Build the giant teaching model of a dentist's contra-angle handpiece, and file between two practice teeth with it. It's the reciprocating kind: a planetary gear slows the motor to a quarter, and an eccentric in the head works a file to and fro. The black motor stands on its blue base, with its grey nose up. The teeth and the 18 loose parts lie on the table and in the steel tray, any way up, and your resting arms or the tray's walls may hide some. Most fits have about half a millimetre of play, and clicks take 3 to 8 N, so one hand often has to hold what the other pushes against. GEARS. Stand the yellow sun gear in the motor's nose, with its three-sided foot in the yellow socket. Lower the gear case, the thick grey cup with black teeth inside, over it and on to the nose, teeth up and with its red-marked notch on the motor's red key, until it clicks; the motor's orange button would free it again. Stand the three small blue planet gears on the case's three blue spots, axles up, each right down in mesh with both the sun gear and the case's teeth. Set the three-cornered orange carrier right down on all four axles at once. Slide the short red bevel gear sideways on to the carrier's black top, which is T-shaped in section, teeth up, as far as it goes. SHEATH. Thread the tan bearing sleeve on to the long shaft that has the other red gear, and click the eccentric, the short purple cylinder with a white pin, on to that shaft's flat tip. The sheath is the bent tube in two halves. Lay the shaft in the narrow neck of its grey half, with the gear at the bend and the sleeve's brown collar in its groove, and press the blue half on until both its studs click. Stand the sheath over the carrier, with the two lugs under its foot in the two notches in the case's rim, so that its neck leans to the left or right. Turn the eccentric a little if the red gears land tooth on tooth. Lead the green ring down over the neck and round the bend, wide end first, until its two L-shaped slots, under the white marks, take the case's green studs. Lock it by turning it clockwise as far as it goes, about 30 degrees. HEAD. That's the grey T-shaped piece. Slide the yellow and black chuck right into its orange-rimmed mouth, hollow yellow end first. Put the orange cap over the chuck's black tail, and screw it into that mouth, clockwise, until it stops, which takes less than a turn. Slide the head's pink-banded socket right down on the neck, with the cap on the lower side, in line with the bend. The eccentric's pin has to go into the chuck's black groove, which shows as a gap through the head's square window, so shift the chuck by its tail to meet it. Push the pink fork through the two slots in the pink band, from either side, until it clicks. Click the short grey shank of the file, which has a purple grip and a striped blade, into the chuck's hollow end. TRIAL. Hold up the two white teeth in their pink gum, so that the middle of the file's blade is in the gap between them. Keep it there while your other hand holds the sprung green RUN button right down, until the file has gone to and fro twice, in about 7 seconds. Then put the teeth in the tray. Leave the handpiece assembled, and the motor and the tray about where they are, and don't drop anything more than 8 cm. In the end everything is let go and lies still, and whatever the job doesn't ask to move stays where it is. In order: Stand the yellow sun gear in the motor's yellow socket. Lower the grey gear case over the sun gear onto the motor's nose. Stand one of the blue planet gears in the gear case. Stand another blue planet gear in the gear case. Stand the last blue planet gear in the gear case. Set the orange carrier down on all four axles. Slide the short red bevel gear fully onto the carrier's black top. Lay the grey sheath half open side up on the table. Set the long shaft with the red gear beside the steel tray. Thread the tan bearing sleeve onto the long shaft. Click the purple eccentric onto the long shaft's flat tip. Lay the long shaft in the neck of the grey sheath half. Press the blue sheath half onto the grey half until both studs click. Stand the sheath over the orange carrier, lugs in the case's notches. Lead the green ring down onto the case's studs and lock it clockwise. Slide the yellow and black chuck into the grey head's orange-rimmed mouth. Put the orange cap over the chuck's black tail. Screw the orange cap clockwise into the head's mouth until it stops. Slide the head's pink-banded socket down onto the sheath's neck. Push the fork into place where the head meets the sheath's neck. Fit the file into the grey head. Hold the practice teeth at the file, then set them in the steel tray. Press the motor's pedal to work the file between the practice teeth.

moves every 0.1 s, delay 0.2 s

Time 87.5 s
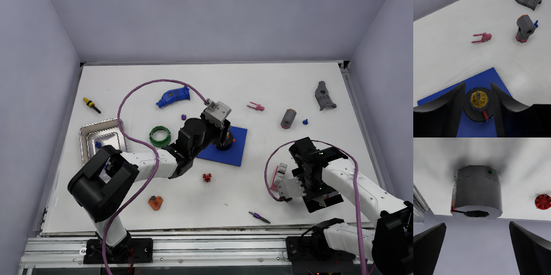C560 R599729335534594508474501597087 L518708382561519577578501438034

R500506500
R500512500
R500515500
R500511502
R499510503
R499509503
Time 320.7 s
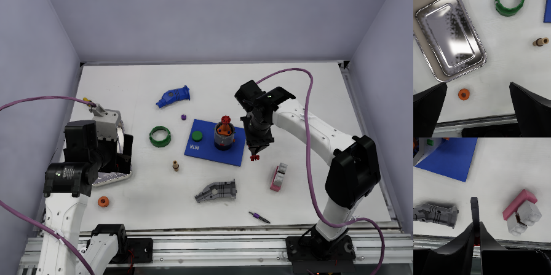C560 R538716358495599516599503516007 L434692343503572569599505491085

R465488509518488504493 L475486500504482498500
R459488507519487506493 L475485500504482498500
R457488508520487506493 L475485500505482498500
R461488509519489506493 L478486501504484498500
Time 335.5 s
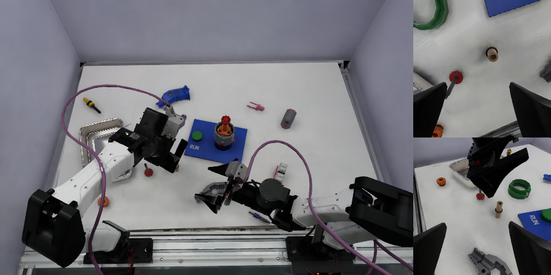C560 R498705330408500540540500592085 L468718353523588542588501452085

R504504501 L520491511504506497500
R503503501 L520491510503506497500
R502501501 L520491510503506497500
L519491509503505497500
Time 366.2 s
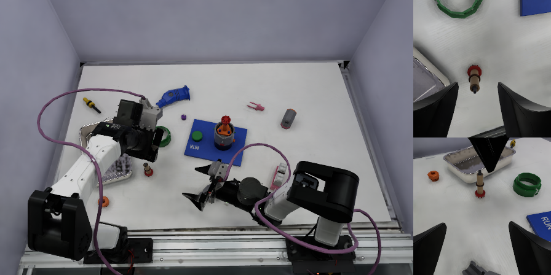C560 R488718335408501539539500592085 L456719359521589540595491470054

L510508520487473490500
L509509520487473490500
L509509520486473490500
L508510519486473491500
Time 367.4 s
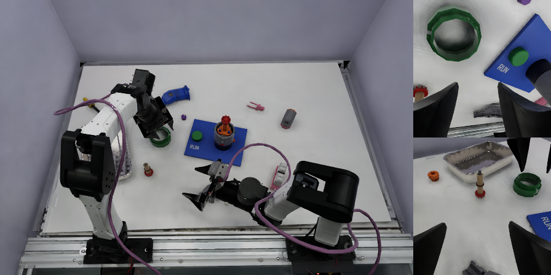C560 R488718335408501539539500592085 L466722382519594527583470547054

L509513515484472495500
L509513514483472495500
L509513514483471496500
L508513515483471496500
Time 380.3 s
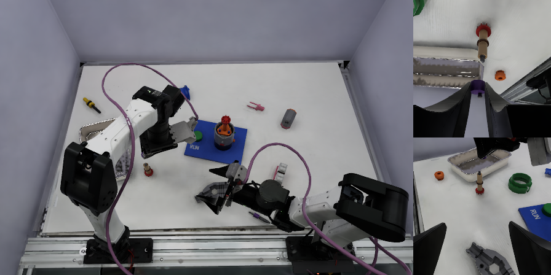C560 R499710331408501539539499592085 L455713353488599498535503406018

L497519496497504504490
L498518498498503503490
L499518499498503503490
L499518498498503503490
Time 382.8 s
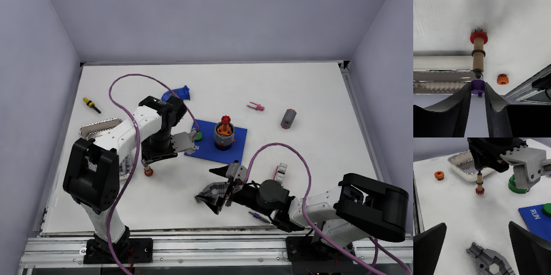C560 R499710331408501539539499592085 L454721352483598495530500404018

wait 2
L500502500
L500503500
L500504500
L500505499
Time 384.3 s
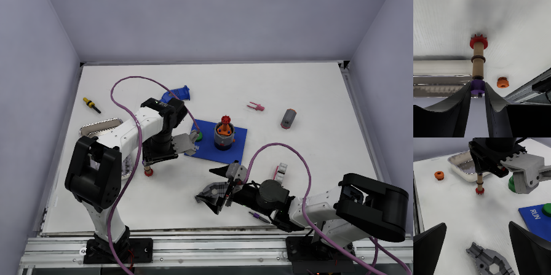C560 R499710331408501539539499592085 L454724352483598495530500405018

L499506500
L500508500
L500507501
L500505501
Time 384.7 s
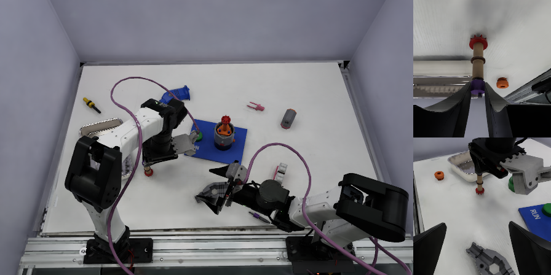C560 R499710331408501539539499592085 L454725352483598495530500405018

L500503501
L500503500
L500502501
L500503501
L500502501
L500502501
L500502500
L500502500
L500502500
L500502499
L500502499
L500503499500500499490
L501504500
L501504500
L501504500
L501504500
L501504500
L501504500
L501504500
L501504500
L501504500
L501504500
L501504500
L501504500
L501504500
L501504500
L501504500
L501504500
L501503500
L501502499
L501502499500499499523
L501502499500499499523
L501502499500499499522
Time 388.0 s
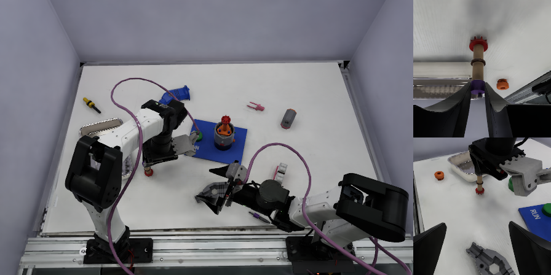C560 R499710331408501539539499592085 L454725351482598495530500405019

L500496501
L500493501
L500493501
L500493501
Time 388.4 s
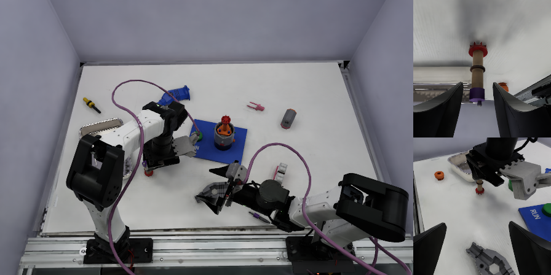C560 R499710331408501539539499592085 L454728351483598494531500405041

L500493501
L500493501
L500487501
L501482501
L501474501
L500469499
L500464497
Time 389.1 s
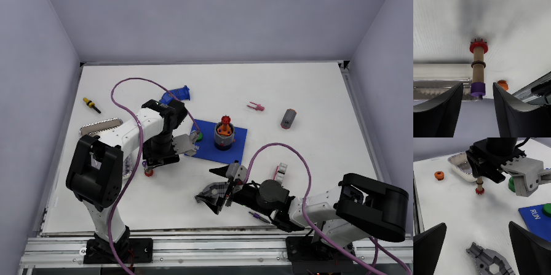C560 R499710331408501539539499592085 L454725352483598495531500405041

L499462495
L498473494
L497485494
L497495493498501502500
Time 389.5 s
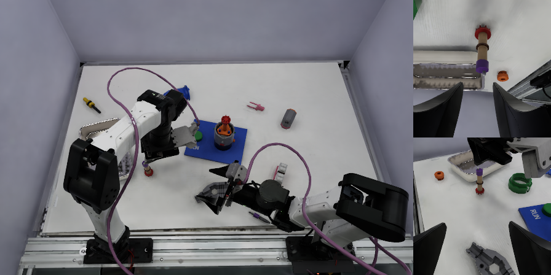C560 R499710331408501539539499592085 L455715353485599497532502405041

L499498496
L500498498
hold
hold
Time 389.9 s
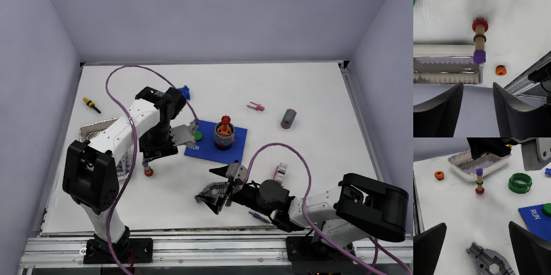C560 R499710331408501539539499592085 L454713352484599495532501405041

hold
hold
hold
L507494506499500492540
L513489511497498484540
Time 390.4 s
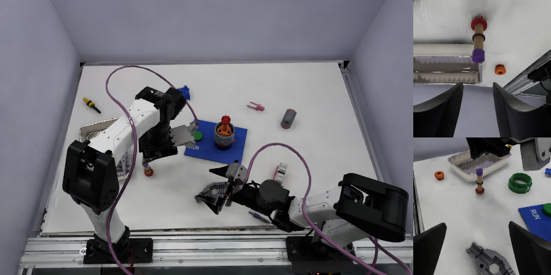C560 R499710331408501539539499592085 L454713352483598494532500405041

L519485516497498477533
L520487517495499474507
L522492514493501473500
L525495513493504472500
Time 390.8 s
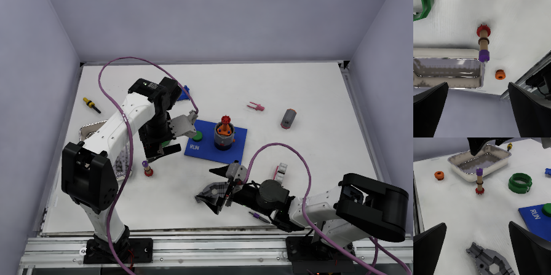C560 R499710331408501539539499592085 L457707356497600498535499406083

L527494514495505471500
L528492515497506471500
R486499505500501501500 L527492515499506472500
R472499511501501503500 L526494514500506474500
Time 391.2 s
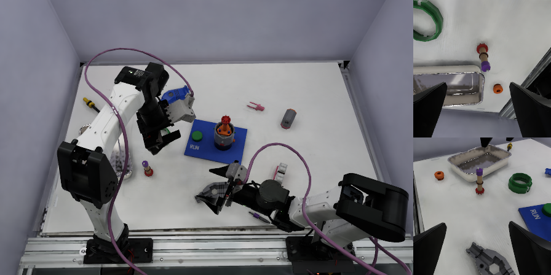C560 R499710331408501539539499592085 L462702361521598496535489407085

R462497516502501504500 L523496513500506476500
R457490519503501507500 L523495516501506477500
R457483519504502509500 L523494519503506477500
R458481519504502509500 L523494520504506477500
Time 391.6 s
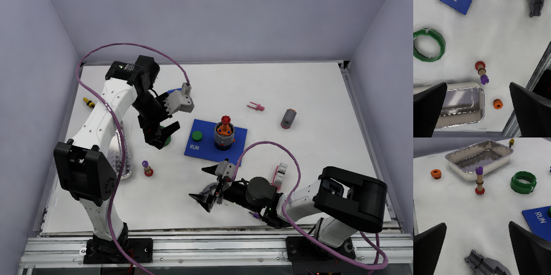C560 R492714334408504539539499592085 L467699363541591496530483406085

R458484519504502509500 L522494519505506477500
R458487519504502508500 L522492521506506477500
R459489518503503507500 L522492522507506477500
R459490518503503506500 L523491523508507477500
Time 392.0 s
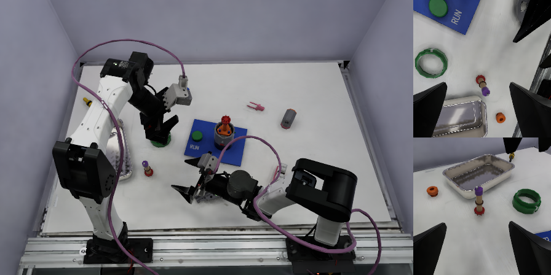C560 R478711340408497540540499592085 L471696365555583496524480405085

R459489518503503506500 L523491523509507477500
R458490517503503506500 L522491523509507477500
R458494516503503505500 L521490523510507477500
R461496514502502504500 L520490523510507478500
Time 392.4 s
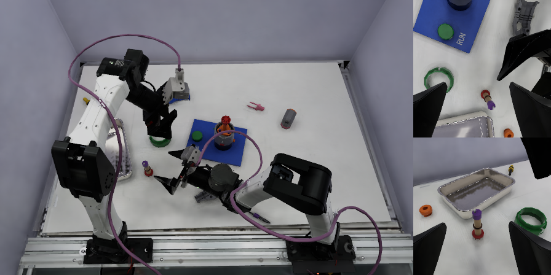C560 R465709346409490541541500591085 L475693369568574498518481403085

R465497512502502503500 L519491522509507479500
R474499508 L516494519508506482500
R484501503 L516493520508506481500
R492503499 L516491520509506480500
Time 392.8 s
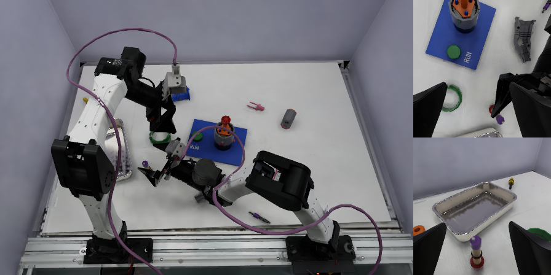C560 R453708351411483542543500590085 L479690372578563500511486402085

R495503497 L514493518508506482500
R496502497 L513494518508506483500
R496502497 L512494516508505484500
R495502497 L511495516507505485500
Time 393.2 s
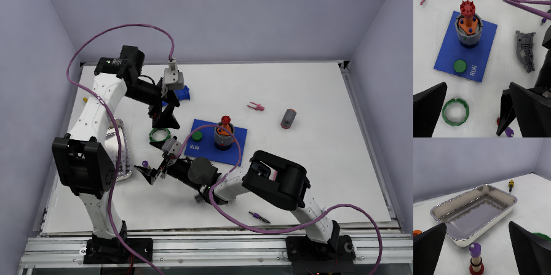C560 R451708352411482542543500590085 L482687375585553500506490401085

R496501497 L510495515507505486500
R497501498 L510496515507505486500
R499502500 L508497514506504488500
R500502501 L508496514506504488500
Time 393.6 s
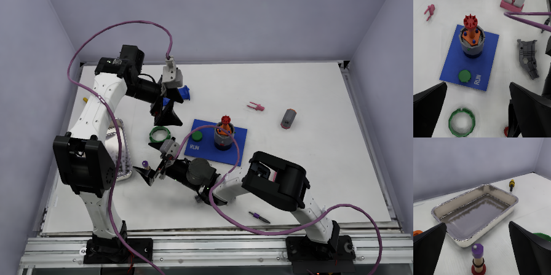C560 R450708351411483543543499590085 L484686377589546499503494400085

L507496513506504488500
L506498513505503489500
L504498512505502491500
L503499511504502492500
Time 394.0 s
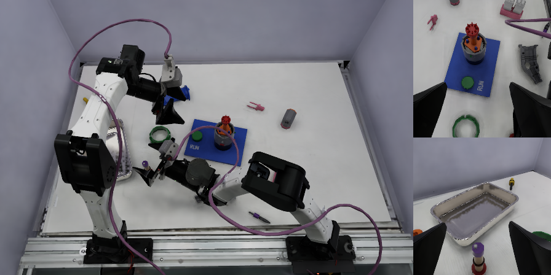C560 R450709352411484543544499590085 L486685378591541499500496400085

L502500509503502493500
L502501508503502493500
L502501508502502494500
L502502508502501495500
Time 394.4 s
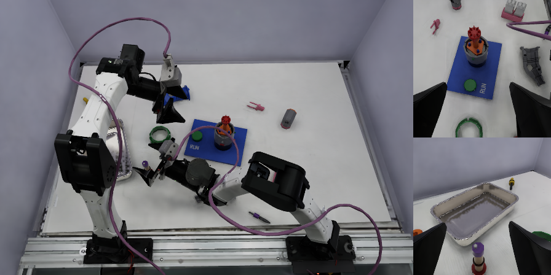C560 R450709352411484543544499590085 L486684379592539499500498400085

L502502505501501496500
L502499503501501497500
hold
hold
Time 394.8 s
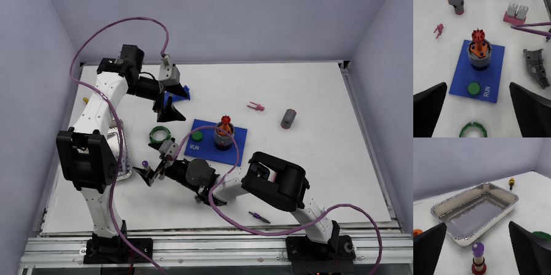C560 R450709352411484543544499590085 L487684381594535499499500400085

hold
hold
hold
hold
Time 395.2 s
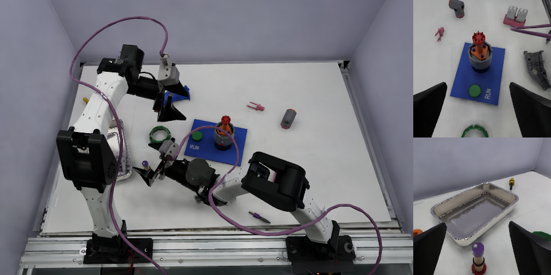C560 R450709352411484543544499590085 L487684381594534498498501400085

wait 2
R501510500500501501460
R501519500500501501460
R501521500500501500467
R502520501500501500493
R502511502
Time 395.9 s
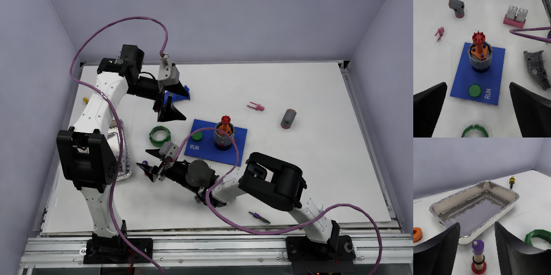C560 R450713351411485543544499590046 L487684381594534498498501400085

R503506503501501503500
R502504503
R502503503
R502501503
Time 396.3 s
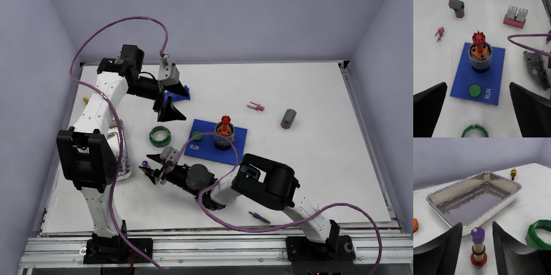C560 R450719351411486543544499590041 L487684381594534498498501400085

R502503503
R502503503
R502504503
R502504503
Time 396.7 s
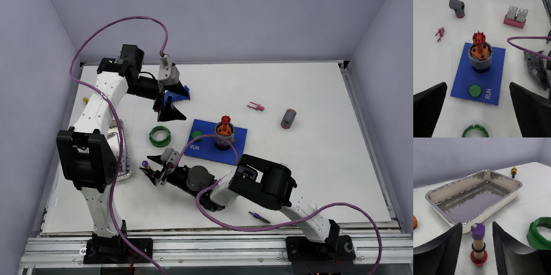C560 R450721351411485543544499590041 L487684381594534498498501400085

R502501503
R502500503
R502497503
R502496504
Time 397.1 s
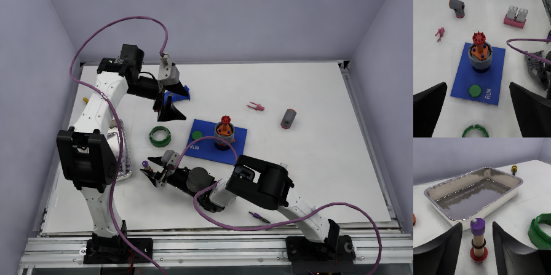C560 R450723351411485543544499590041 L487684381594534498498501400085

R502497504
R502498503
R501499502
hold
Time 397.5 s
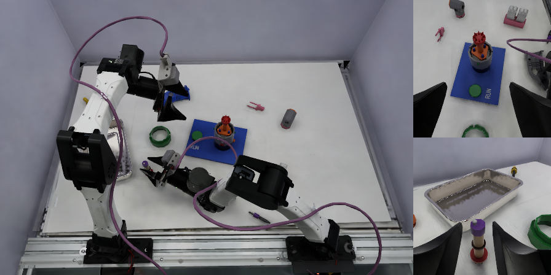C560 R450722351411484543544499590041 L487684381594534498498501400085

hold
hold
R500500500500500500460
R500500500500500500460
R500500500500500500474
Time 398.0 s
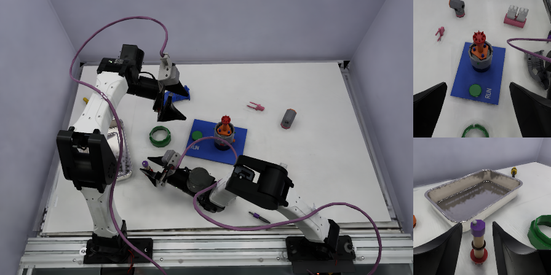C560 R450722351411484543544499590034 L487684381594534498498501400085

R500500500500500500483
R500500500500500500483
R500500500500500500483
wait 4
L488500494498494505500
L476500488496488510500
L465500482494482514500
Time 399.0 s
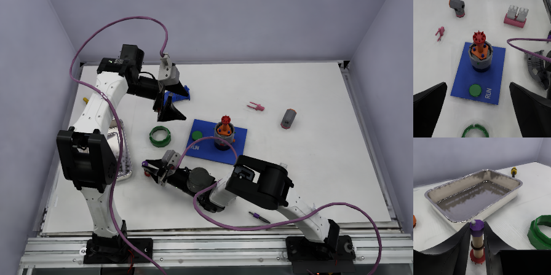C560 R450722351411484543544499590018 L487684382594534499498501400085

L461495477494478515500
L462493479495477515500
L462497481494476514500
L462502484493474513500
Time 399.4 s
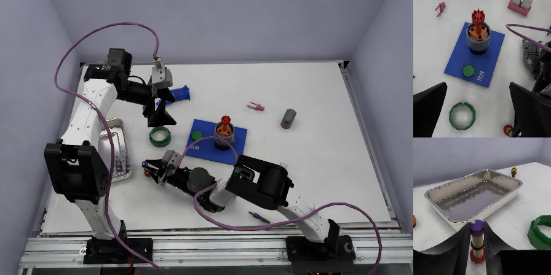C560 R450722351411484543544499590018 L477684376588546510514495401085

L462506484492473512500
L463505484493472511500
L463503485494472510500
R500490498 L464502486495472509500
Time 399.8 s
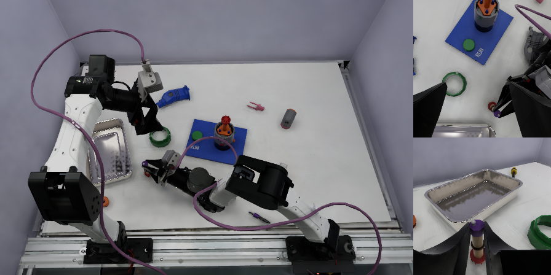C560 R450722351411484543544499590018 L466683370578558526537493407085

R499479497 L464503487495471509500
R501477496499499493490 L464504488496471508500
R503476495499499487490 L464504488497470507500
R507479494499498480490 L464503488498470506500
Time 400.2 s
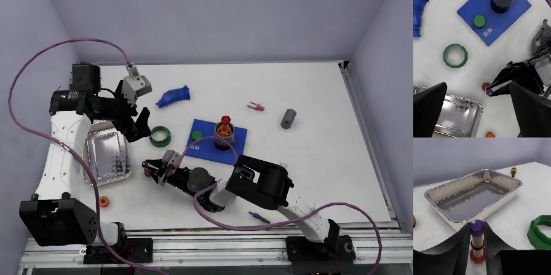C560 R450722351411485544544499590018 L456683365563566541560493420085

R509488492500497475490 L464502489499469505500
R511503489499496469490 L465501490500469504500
R513516487498495466490 L465502490500469504500
R513519486498494465490 L465502491501469503500
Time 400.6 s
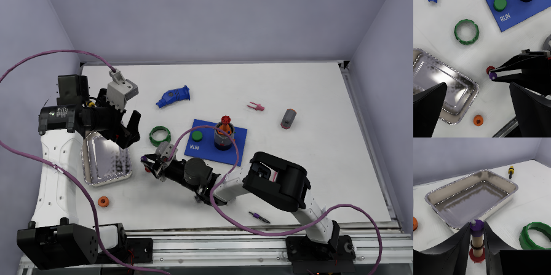C560 R451714352410496544544494590018 L446683359546571553579495439085

R511513484499492466490 L465502491502469503500
R511505483499491468490 L465502492503469503500
R512500481499489469490 L466501492504469502500
R513500479498488469490 L466500493505469502500
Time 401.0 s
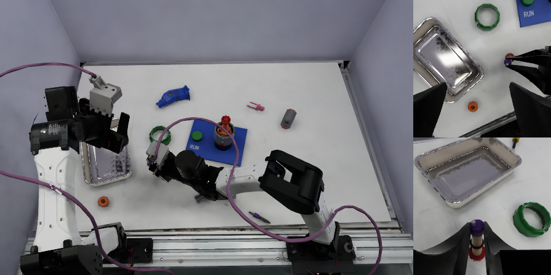C560 R455720351413526542538483591018 L436683354527573563593497463085

R515502476497487468490 L465500493505468502500
R517504474496487468490 L465499493506469502500
R519505473496486468490 L465499494507469501500
R521508472495485468490 L467499495507471501500
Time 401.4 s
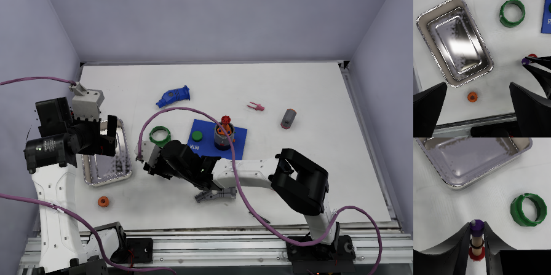C560 R457720350421549536527475593018 L428682349507573568599500490085

R523513472494485467490 L469499496508472501500
R525521471493484466490 L473499498508476502500
R528529469491484464490 L475499498508478502500
R531530467490483463490 L478498500508481502500
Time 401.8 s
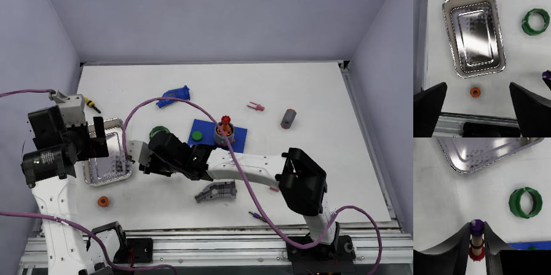C560 R459716348431566529512471595018 L420682345488571570599501515085

R533526467490483464490 L479497501507483502500
R535522466489483465490 L482498502507485502500
R537520465489482466490 L484498503507487501500
R539519464488482466490 L487499504506490501500
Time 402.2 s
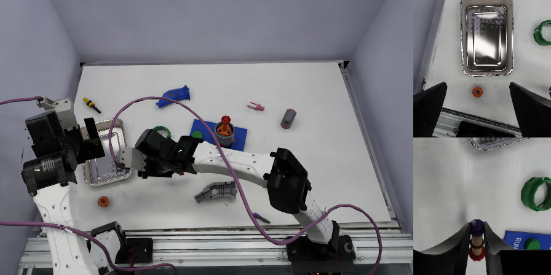C560 R463721344449584519494475597018 L415682343477569569595501530085

R542519462487482466490 L490498505506493502500
R544518461487483468490 L492498506505495502500
R545516461487484470490 L493498506505496502500
R545513462488486473490 L494498506505496502500
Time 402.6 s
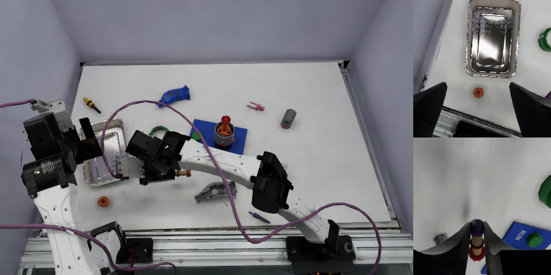C560 R468724340469595509477484596018 L413682342473568568593501536085

R541510465489487476490 L494498507505496502500
R539508466490489480490 L495498506504497502500
R536508467491489482490 L496497505504498501500
R534510468492491486490 L497497504
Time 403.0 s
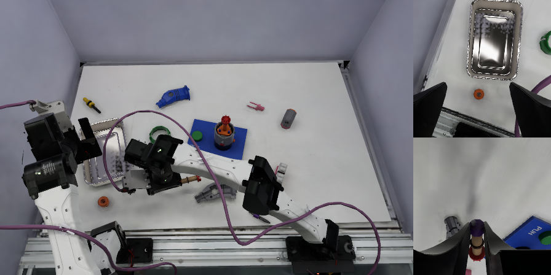C560 R476728334488599501465495594018 L412683342471566569592501539085

R533509470493492488490 L499498502
R528501473494493493490
R516492481496495499490
R509488486497496502490
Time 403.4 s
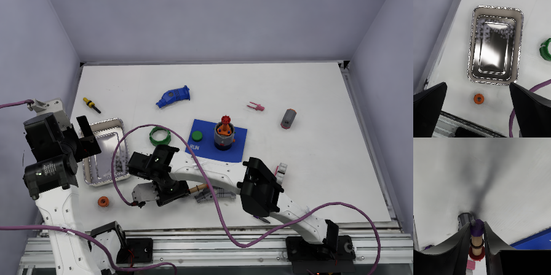C560 R485736329504600495460506591018 L411682344469564570592500540085

R506490488497497502490 L501502499
R508494488497497500490
R510496488496497499490
R511496488496497498490
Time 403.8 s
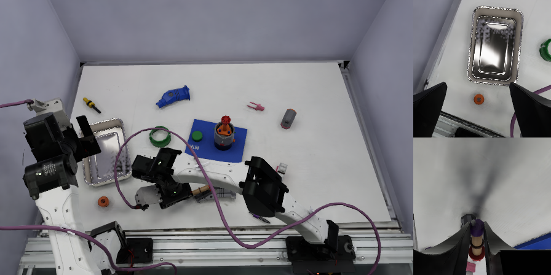C560 R486737328502600496459505591018 L411682344469564570592500540085

R511493489496497498490
R510490489496498498490
R511489489496498498490
R512489488496498498490
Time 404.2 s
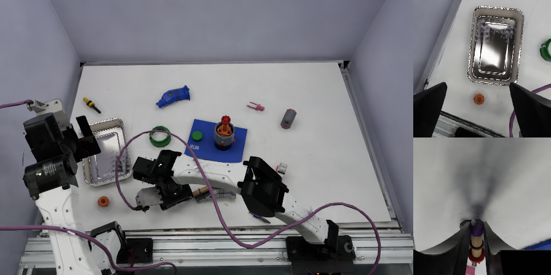C560 R486740328502600496458505591018 L411682344469564570591500540085

R512488488496498498490
R512488488496498498490
R509487490497498499490
R508489492498498498490
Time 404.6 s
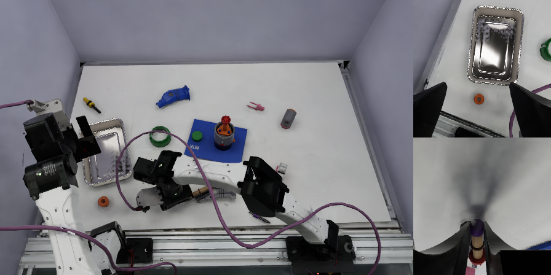C560 R486740328502600495458505591018 L411682344469564570592500540085

R507495493498498497490
R505500494499499497490
R503503496
R501503499
